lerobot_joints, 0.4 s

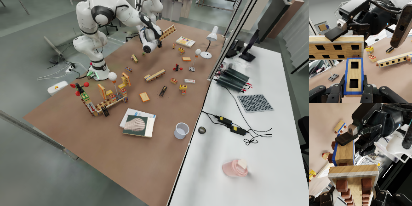R joints -23 27 66 -131 102 135 79, 352 11 249, -14 98 -16, -64 3 77, 64. L joints -85 14 7 -144 125 116 -140, 307 14 187, 87 -47 -17, -49 -79 -36, 32. Camera 865 -1173 860, -23 55 -80, 89 46 6
{"right_j1.pos": -22.9, "right_j2.pos": 27.1, "right_j3.pos": 65.7, "right_j4.pos": -131.3, "right_j5.pos": 101.6, "right_j6.pos": 135.3, "right_j7.pos": 79.5, "right_grip.pos": 72, "left_j1.pos": -84.6, "left_j2.pos": 14.3, "left_j3.pos": 6.7, "left_j4.pos": -143.5, "left_j5.pos": 124.8, "left_j6.pos": 116.1, "left_j7.pos": -140.1, "left_grip.pos": 36}

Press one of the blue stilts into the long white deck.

{"right_j1.pos": -22.9, "right_j2.pos": 27.1, "right_j3.pos": 65.7, "right_j4.pos": -131.3, "right_j5.pos": 101.6, "right_j6.pos": 135.1, "right_j7.pos": 79.4, "right_grip.pos": 26, "left_j1.pos": -84.4, "left_j2.pos": 14.3, "left_j3.pos": 6.8, "left_j4.pos": -143.0, "left_j5.pos": 124.7, "left_j6.pos": 116.5, "left_j7.pos": -139.1, "left_grip.pos": 0}
